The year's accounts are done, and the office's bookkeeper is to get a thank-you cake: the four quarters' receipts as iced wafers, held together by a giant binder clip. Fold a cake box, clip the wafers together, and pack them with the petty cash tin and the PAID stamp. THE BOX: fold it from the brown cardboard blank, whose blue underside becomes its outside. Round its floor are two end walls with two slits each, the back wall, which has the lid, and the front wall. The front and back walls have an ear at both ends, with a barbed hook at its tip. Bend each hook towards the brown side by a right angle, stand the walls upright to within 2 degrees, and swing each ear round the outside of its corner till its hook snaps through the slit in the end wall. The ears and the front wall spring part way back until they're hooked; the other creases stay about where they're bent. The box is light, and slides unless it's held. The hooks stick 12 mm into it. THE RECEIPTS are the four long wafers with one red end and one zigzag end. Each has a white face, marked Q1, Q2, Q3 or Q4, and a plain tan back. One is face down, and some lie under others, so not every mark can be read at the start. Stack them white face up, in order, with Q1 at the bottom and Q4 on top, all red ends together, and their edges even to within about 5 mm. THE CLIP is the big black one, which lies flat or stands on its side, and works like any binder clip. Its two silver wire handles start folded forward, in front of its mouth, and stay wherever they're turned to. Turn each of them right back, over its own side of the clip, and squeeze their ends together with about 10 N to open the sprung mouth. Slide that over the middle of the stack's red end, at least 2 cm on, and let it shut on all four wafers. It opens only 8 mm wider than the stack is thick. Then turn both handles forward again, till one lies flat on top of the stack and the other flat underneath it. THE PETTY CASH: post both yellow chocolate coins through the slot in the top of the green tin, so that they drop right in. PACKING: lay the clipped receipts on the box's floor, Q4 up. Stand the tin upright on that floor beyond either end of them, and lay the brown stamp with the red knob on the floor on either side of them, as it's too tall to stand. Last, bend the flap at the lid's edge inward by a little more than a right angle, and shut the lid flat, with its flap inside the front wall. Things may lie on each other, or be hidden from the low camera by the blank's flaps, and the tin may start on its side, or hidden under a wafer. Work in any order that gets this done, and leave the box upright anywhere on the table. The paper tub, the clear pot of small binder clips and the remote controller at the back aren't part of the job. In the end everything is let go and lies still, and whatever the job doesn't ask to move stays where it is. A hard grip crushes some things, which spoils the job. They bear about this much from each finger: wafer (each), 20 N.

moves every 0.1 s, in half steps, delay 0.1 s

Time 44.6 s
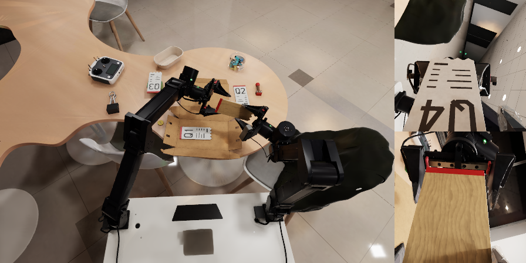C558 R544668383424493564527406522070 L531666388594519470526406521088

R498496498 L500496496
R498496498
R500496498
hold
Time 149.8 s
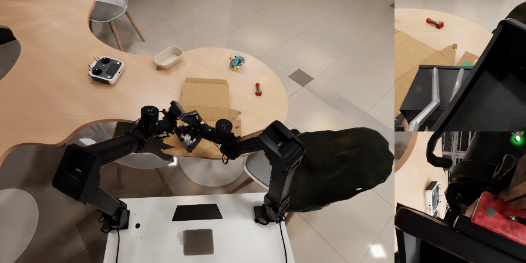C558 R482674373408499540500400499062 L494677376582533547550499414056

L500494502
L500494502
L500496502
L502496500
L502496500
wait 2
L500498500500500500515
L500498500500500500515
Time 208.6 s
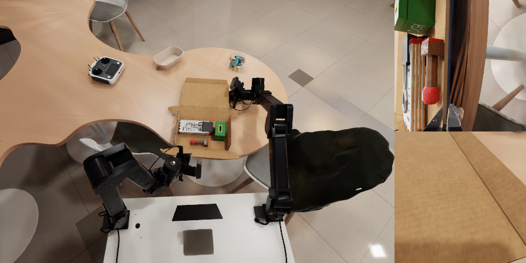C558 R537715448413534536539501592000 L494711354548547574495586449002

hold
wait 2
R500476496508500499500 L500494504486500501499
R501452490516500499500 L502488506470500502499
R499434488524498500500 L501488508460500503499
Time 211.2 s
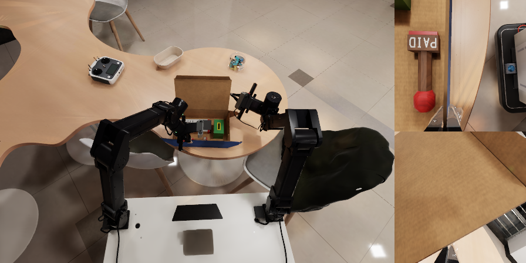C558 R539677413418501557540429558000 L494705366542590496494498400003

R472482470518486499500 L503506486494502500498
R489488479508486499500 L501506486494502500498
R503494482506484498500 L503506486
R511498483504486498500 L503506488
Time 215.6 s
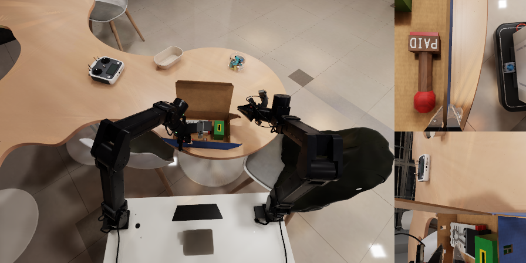C558 R546682394430546555546588485008 L494705365542591495493498400002

R507522460465514479505 L502502494
R507522460465514479506 L502502494
R507522460463514479506 L502502494
R507522458463514479500 L502502494
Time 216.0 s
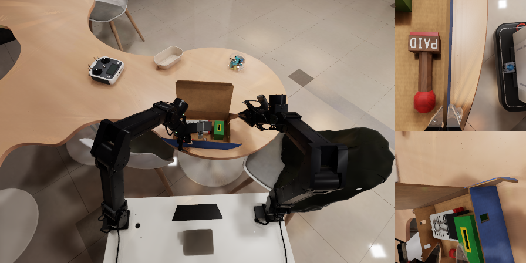C558 R547686387442565548555575464014 L494705365542591495493498400002

R507522458463516479500 L502502494
R507520456463516479500 L502502494
R507518456464516477506 L502502494
R507520456464516477506 L502502494
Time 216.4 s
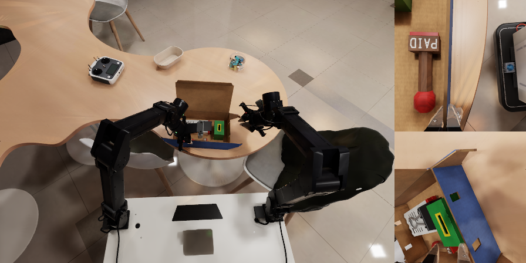C558 R548689380455582536560557445018 L494705365542591495493498400002

R509522457463516479500 L502502494
R509524455461516479500 L502502494
R509522455464516477500 L502502494
R509522455464516477500 L500502494
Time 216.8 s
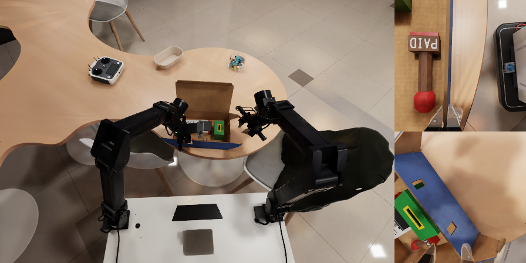C558 R548692372469593520562536430021 L494705365542591495493498400002

R508514469475512484500 L502502494
R508512472477512486500 L502502494
R508510472479510486500 L502502494
R508512471477510486500 L502502494
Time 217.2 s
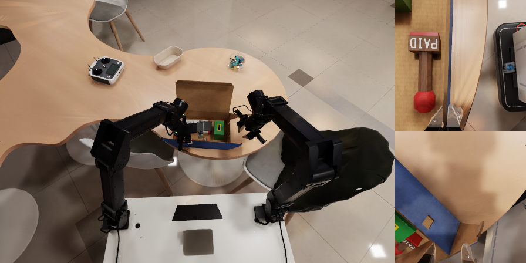C558 R549694367478597508560520422021 L494705365542591495493498400002

R508508478485508489500 L502502494
R505508482487508491500 L502502494
R505508482487508491500 L502502494
R506508478485508489500 L502502494
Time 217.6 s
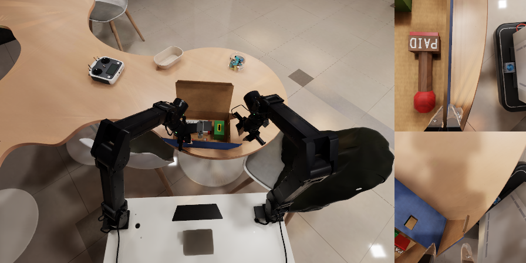C558 R549696364483598500558510419021 L494705365542590495493498400002

R506508478483508489500 L502502494
R505508480485506489500 L502502494
R507506484489506491500 L502502494
R507502490494504494500 L502502494
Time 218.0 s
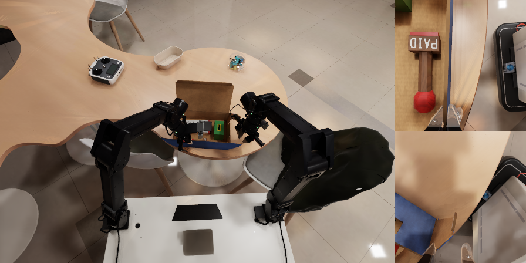C558 R549697362487599493556501417021 L494705365542590495493498400002

R506500494 L502502494
R504500494 L500502494
R504500494 L502502494
R504500494 L502502494
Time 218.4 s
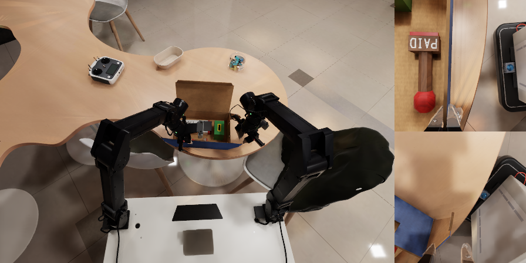C558 R549697361488599492555500417021 L494705365542590495493498400002

R504500496 L502502494
L502502494
L502502494
L502502494
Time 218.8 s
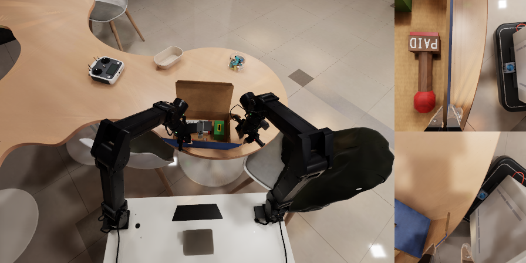C558 R550697361489599492555499416021 L494705365542590495493498400002

L502502494
L502502494
L500502494
R502512502500502502500 L502502494
R504526506500504502500 L502502494
R501536508500506502500 L502502494
R499536508500506502500 L502502494
R498534506500506502500 L502502494
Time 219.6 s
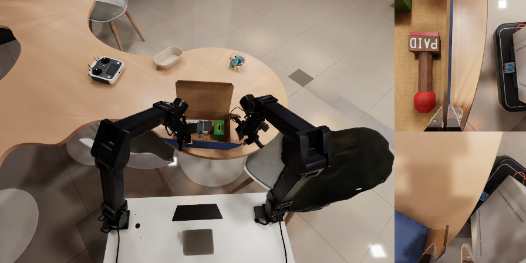C558 R550702362489599491553499415021 L494705365542590495493498400002

R498534504500506502500 L500502494
R498522504 L502502494
R498510504 L502502494
R498502502502502502494 L502502494
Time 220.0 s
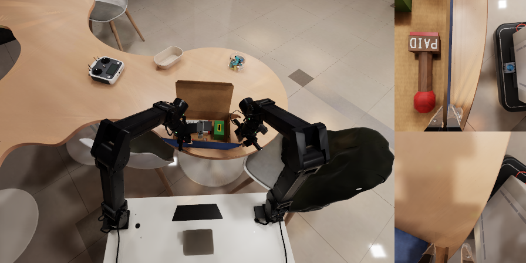C558 R550706362489599492551498414021 L494705365542590495493498400002

R498502500500502502494 L502502494
R498502498500500502489 L502502494
R498500500500500502491 L502502494
R500500500500500500493 L502502494
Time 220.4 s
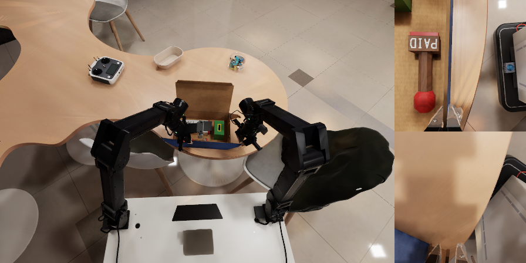C558 R551706362489599492550498413007 L494705365542590495493498400002

R500500500502500500495 L502502494
L500502494
L502502494
L502502494
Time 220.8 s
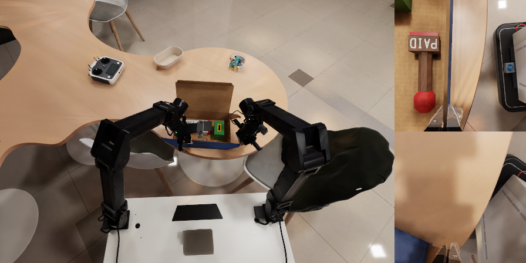C558 R550706362488599492550499413003 L494705365542590495493498400002

L500502494
R500500502500484500504 L500502494
R498500502500468500500 L500502494
R498500502500456498500 L500502494
R498500502500454498500 L500502494
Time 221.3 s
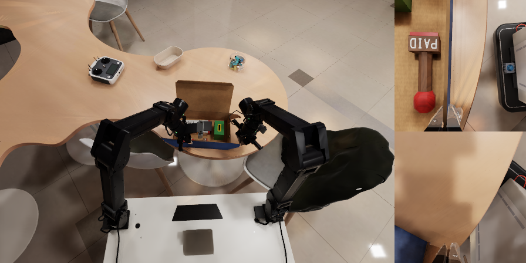C558 R550706362489599491562499421003 L494705365542590495493498400002

R498500502500454498500 L500502494
R498500502500452498500 L500502494
R498500502500452498500 L500502496
R498500502500452498500 L500502496
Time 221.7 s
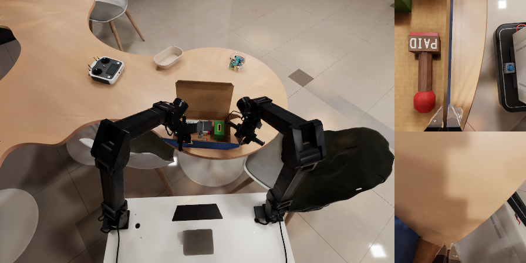C558 R550706363492599488581500441003 L494705365543590495493498400002

R496500502500454498500 L500502494
R496500502502454498500 L500502494
R496500500502452498500 L500502494
R496500502500452500500 L500502496
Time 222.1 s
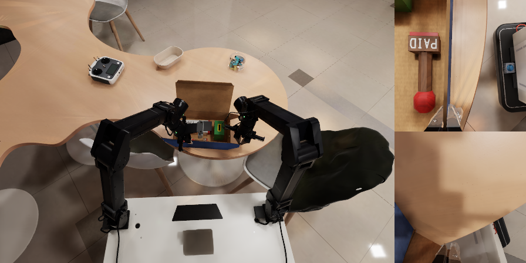C558 R549706363496599487594500466003 L494705365543590495493498400002

R496500502500452500500 L502502496
R496500500500454500500 L500502494
R496500498500454498500 L500502494
R496500500500452498500 L500502496
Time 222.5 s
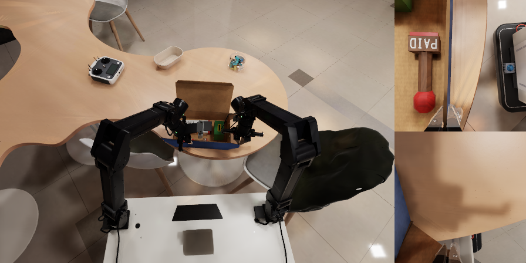C558 R549706363499599487600500493003 L494705365543590495493498400002

R496500500500468498500 L500502496
R498500500498486500500 L500502494
L500502496
L500502496
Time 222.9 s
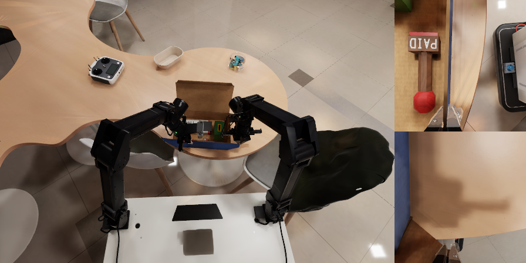C558 R549706363501599487600500506003 L494705365543590495493498400002

R500500498498498500514 L500502496
R500500498498498500513 L500502496
R500500498498498500510 L500502496
L500502496
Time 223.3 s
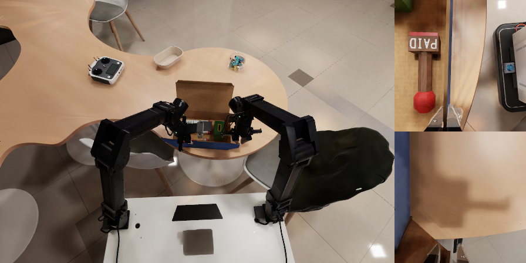C558 R549706363501599487600500507015 L494705365543590495493498400002

L500502496
L500502496
R500470498 L500502496
R500440498 L500502496
R500450500 L500502496
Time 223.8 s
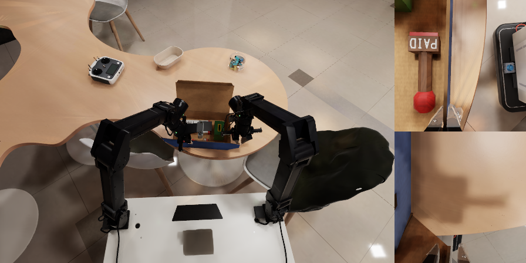C558 R549702363502599486600499508015 L494705365543590495493498400002

R500478498 L500502496
R500498498 L500502496
L500502496
L500502496
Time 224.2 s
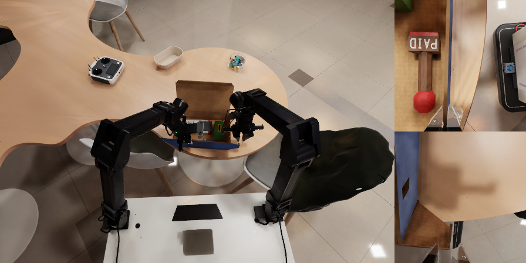C558 R549699363502599486600499508015 L494705365543590495493498400002

L500502496
L500502496
L500502496
L500502496
L500502496
L500502496
L500502496
L500502496
R490496499502516500524 L500502496
R480494497504532500524 L500502496
R472494496506542500537 L500502496
R470496496504544500525 L500502496
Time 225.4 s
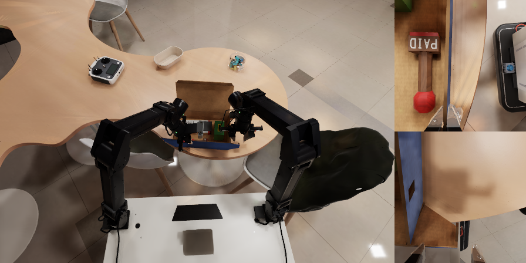C558 R546698363501599489600499494048 L494705365543590495493498400002

R470496498504544500526 L500502496
R470496498502546500514 L500502496
R470496498504546500508 L500502496
R470494498504546500500 L500502496
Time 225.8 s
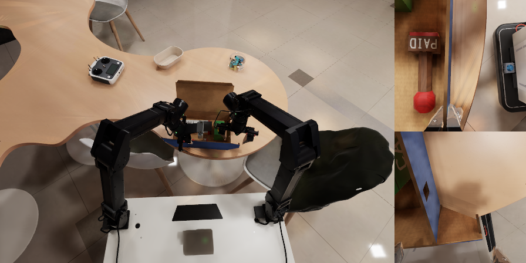C558 R540698362499600491595498468074 L494705365543590495493498400002

R470494500504544500500 L500502496
R472494498502544500500 L500502496
R482510501502530500500 L500502496
R492528503502516500500 L500502496
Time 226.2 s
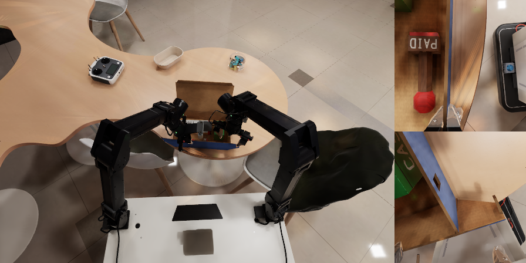C558 R535697361497600493584499446074 L494705365543590495493498400002

R500540504 L500502496
R500542504 L500502496
R500528504 L500502496
R503514508500494500500 L500502496
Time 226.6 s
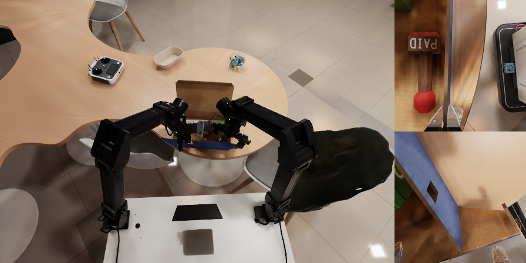C558 R534704361496600494583500445074 L494705365543590495493498400002

R507506511500486498500 L500502496
R509504511500480498495 L500502496
R509502511500478498495 L500502496
R511502509500476498491 L500502496
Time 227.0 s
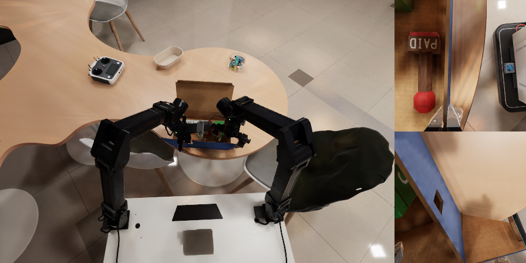C558 R535704363496600494588501453070 L494705365543590495493498400002

R511502511500476498493 L500502496
R509502513500476498489 L500502496
R507502517502476496492 L500502496
R505502520504474498488 L500502496
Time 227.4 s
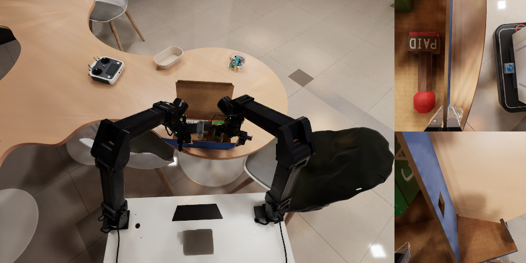C558 R537704362498600490594499466058 L495705365543590495492498400003

R502502524506474498489
R500502526508474501488
R500502524508474501488
R498502524506474500488
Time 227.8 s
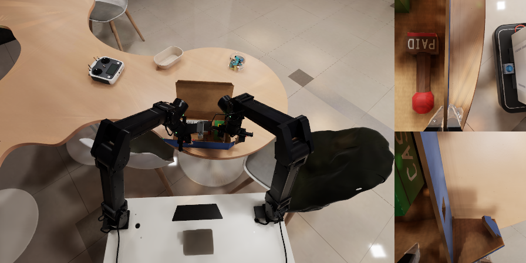C558 R538704364500600491598498481042 L495705365543590494492497400003

R496502522506476502488
R497502518506482502488
R497502516504488500488
R495502516504494500488
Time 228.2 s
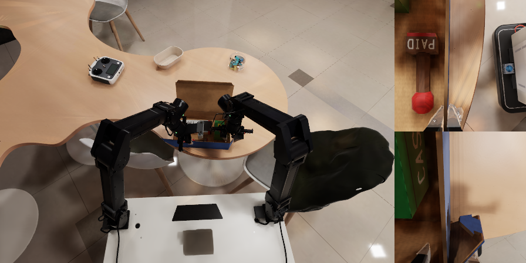C558 R538704366500600492600499492025 L495705365543590494492497400003

R495502512504498502488
R495502510504498502488
R495502510504498502490
R495502510504500502493
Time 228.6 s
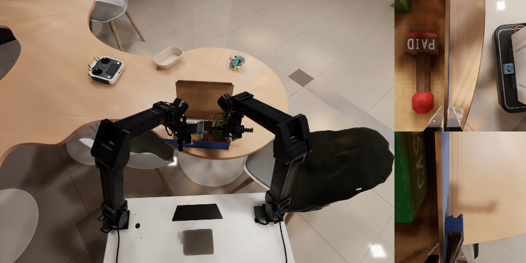C558 R538704367501600492600498493009 L495705365543590494492497400003

R496502506502500502495
R498502506502500500495
R498502504502500500495
R498502504502500500495
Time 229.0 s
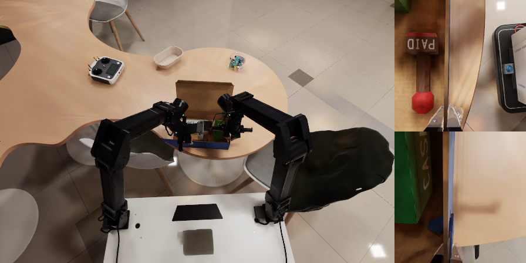C558 R538704367500600493600499494005 L495705365543590494492497400003

R500502504502500500495
R500504504502500500504
R498506504
R498504504
R500504504
R500504504
R498504504
R498504504
R500504504
R500504504
R498504504
R498504504
R498504504
R500504504
R500506504
R498504504
R498504504 L498502498500500502520
R500504504 L498500498500500502520
R500504504 L496498504502500502513
R500504504 L495492514506498502500
R498504504 L495492514506498502500
